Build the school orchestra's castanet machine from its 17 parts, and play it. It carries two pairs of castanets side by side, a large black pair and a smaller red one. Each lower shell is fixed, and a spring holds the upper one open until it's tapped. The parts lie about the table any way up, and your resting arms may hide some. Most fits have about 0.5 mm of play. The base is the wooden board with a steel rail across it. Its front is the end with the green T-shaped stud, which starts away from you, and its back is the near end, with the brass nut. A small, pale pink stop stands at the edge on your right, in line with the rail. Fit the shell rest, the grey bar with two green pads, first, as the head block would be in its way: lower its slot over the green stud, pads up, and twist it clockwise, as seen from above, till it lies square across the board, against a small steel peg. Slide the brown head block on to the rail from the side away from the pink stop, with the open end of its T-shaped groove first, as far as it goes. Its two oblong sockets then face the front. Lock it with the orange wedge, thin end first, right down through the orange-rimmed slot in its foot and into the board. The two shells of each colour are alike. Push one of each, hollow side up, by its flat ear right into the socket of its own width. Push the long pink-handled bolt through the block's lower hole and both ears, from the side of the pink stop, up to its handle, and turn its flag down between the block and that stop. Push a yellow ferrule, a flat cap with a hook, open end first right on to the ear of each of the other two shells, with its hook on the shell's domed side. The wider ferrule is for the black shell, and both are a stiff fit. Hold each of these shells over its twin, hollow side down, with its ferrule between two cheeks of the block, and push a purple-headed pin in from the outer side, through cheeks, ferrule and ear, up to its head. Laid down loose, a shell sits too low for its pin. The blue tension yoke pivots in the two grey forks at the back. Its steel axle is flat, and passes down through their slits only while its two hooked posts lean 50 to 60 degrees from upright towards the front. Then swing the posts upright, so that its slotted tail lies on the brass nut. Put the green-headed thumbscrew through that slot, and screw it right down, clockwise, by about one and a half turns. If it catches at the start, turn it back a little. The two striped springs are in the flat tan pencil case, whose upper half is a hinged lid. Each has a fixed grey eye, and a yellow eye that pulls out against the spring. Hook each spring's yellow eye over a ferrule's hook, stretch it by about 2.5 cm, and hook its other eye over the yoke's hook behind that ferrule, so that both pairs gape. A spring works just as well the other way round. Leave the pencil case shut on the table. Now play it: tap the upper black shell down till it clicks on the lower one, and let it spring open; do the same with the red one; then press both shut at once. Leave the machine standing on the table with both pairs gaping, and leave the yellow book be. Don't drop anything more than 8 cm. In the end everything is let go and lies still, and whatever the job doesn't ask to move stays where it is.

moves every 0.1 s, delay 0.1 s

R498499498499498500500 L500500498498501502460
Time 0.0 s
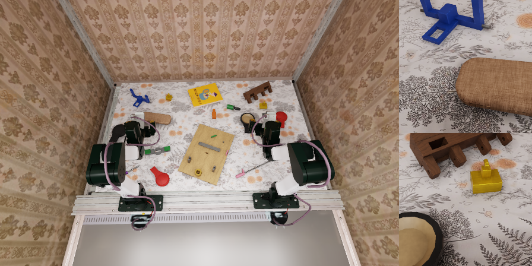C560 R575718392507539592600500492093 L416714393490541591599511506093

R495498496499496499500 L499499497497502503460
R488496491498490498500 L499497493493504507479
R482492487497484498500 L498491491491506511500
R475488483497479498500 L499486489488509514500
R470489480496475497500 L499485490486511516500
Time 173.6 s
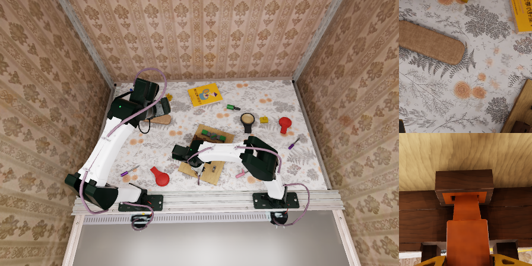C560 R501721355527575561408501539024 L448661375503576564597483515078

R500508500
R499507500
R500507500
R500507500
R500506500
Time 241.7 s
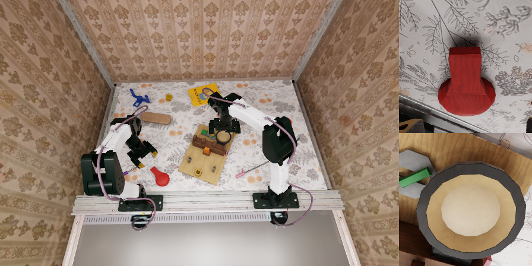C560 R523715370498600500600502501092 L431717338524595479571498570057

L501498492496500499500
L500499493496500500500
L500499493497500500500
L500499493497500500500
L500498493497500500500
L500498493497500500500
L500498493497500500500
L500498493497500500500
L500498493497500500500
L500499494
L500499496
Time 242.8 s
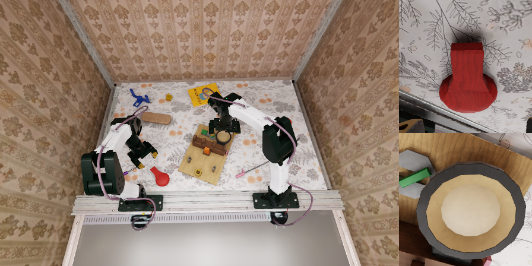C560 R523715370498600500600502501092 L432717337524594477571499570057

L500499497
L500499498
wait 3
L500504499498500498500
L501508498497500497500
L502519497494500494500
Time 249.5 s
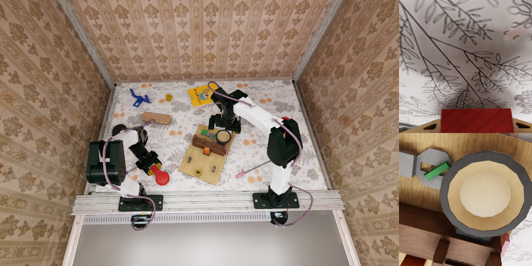C560 R520707370485599501598515486092 L438731331534589469574495568029

R481465485490520520500 L513471508519514494490
R480465485488520521500 L514473509521516494490
R480464485487520522500 L514473510522517494490
R480462485487519522500 L514473511523517494490
R480461485486518522500 L514474512524517494490
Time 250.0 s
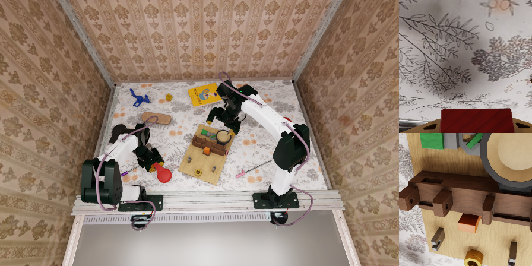C560 R515694367464593499586533462092 L443723333535592484583478552029

R479459485485517522500 L515474514525517494490
R479458485484517523500 L515474516526517494490
R479458485483516523500 L516474518528517494490
R479457485482515523500 L516474519529517494490
R478455486481513523500 L517473520529518494490
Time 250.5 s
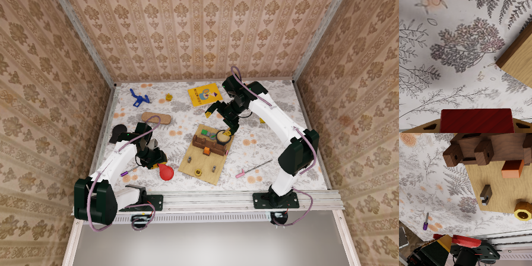C560 R510681363443582497567544440092 L448716335538592499589463528029

R477455486481512523500 L517474520529518494490
R477457486481510522500 L517474520529518494490
R478466487482508519500 L517472520531518494490
R477473490485506517500 L517472520531518495490
R476487494489504513500 L518472520531517495490
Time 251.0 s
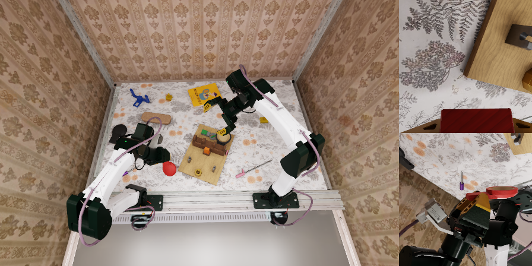C560 R504669359428569491548541422092 L454708338544588515589455500029

R474498498493502510500 L518472520531517495490
R473508498495500507500 L518471521532517495490
R472515498496499505500 L518468521534517495490
R473516500497499504500 L518467522535516495490
R475518503497499503500 L518465522535516495490
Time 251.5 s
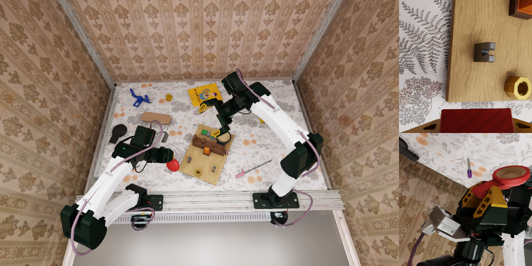C560 R499669357424565490543537417092 L459702340552581528585455471029

R479517505497499503500 L518464523535516495490
R482518506497500502500 L518463523536516495490
R485518506497500501500 L519462522537515494490
R486517505497499501500 L520459520537516494490
R488515504497499501500 L521456520538515493490
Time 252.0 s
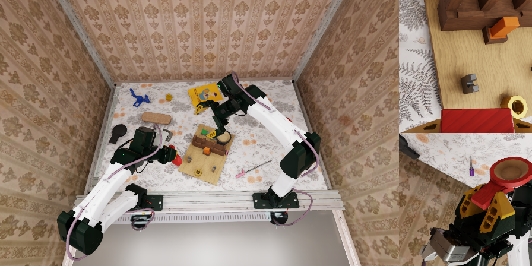C560 R495671357423564490542537417092 L465697343560570538576465446029

R489515504497499501500 L521454520539515493490
R489514504498499501500 L521454519539515493490
R489514503498499501500 L520452519539515493490
R489514503497499501500 L520450518540514493490
R489514503497499501500 L520450517541514492490
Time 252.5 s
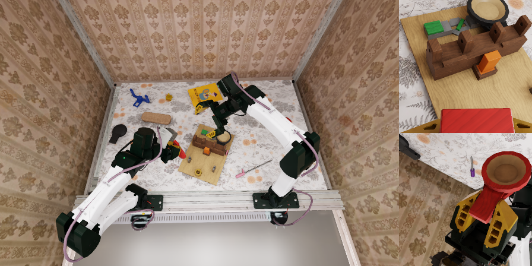C560 R495671358424564490542537417092 L470691346569556546565481426029

R489513503497499501500 L520449515541514492490
R489513503497498501500 L520447515542513491490
R489513503497498501500 L519445514541512491490
R489513503497498501500 L518448512539511491490
R489512502498498502500 L515451511535509492490
